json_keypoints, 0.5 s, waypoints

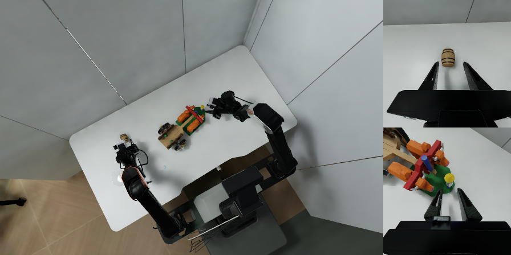R 455 -129 66, 52 56 -65, 73 -69 0, 31. L 491 355 55, 86 -7 -51, -5 -100 4, 53. Camera 119 148 1462, 20 -10 -98, -46 -89 0
{"right": {"points": [392.4, -195.3, 143.3, 436.7, -111.2, 65.8, 473.7, -146.1, 65.7]}, "left": {"points": [388.4, 363.0, 115.9, 489.7, 318.7, 56.6, 493.3, 391.7, 53.4]}}

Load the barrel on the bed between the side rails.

{"right": {"points": [391.2, -196.0, 141.5, 435.6, -110.9, 64.9, 473.5, -146.7, 64.8]}, "left": {"points": [388.8, 366.2, 100.9, 490.5, 323.5, 40.9, 494.4, 397.4, 40.4]}}
